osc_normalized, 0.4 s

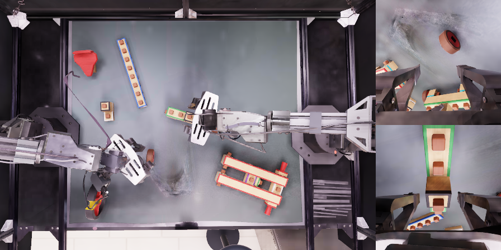R 58 -10 93, 11 35 -93, -96 29 0, 53. L -66 118 116, -7 -38 -92, 73 61 -31, 54. Camera 0 -1 846, 4 -1 -100, -1 -100 1

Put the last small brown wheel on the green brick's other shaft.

[0.000, 0.000, 0.000, 0.000, 0.000, 0.000, -1.00, -0.012, 0.036, -0.074, -0.010, -0.170, -0.370, -1.00]
